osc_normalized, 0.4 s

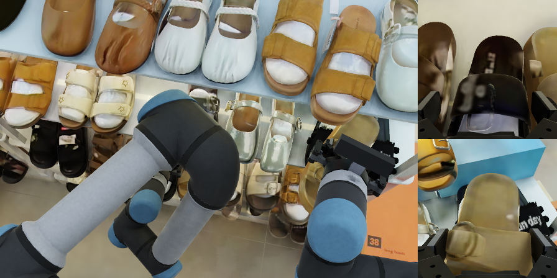R 424 -195 547, 70 -23 -68, -31 -95 0, 73. L 483 246 86, 71 8 -70, 11 -99 0, 85. Camera 114 24 1300, 35 7 -93, 20 -98 0

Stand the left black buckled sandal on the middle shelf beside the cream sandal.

[0.000, 0.000, 0.000, 0.000, 0.000, 0.000, 0.20, -0.003, -0.005, 0.001, 0.000, 0.000, 0.000, -0.06]
